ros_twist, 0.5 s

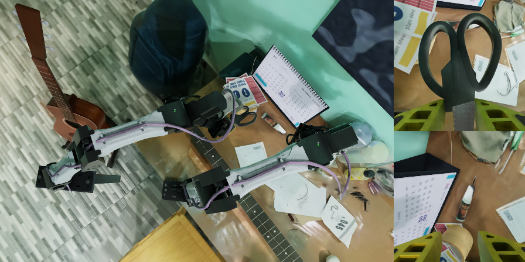R 208 -553 197, 33 -17 -93, -88 30 -37, 32. L 241 -335 150, 9 -67 -73, -76 -52 39, 25. Camera 53 -250 1044, 17 2 -99, 10 -99 0

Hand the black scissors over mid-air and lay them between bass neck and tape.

right_twist: {linear: {x: -0.043, y: -0.088, z: -0.083}, angular: {x: -0.04, y: 0.49, z: -0.23}}
right_gripper: {position: 0.032}
left_twist: {linear: {x: -0.036, y: -0.036, z: -0.085}, angular: {x: 0.30, y: -0.34, z: -0.10}}
left_gripper: {position: 0.000}
